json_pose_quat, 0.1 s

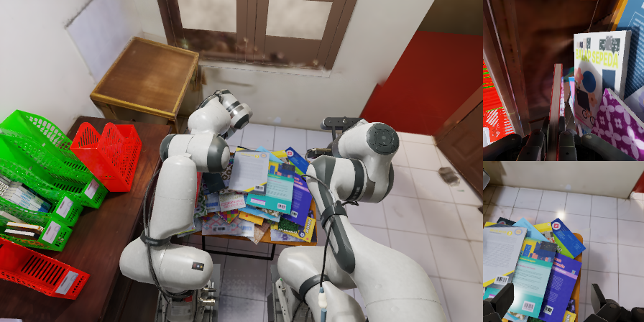R 351 -272 417, 49 0 -87, 0 -100 0, 89. L 518 246 141, -58 74 -35, 10 -37 -92, 13. Camera -151 20 1129, 56 0 -83, 1 -100 1
{"right": {"position": [0.351, -0.272, 0.417], "rotation": [0.000, -0.968, -0.001, -0.252], "gripper": 0.089}, "left": {"position": [0.518, 0.246, 0.141], "rotation": [0.522, -0.796, -0.209, 0.225], "gripper": 0.013}}

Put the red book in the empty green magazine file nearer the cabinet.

{"left": {"position": [0.508, 0.244, 0.158], "rotation": [0.520, -0.795, -0.226, 0.215], "gripper": 0.000}}
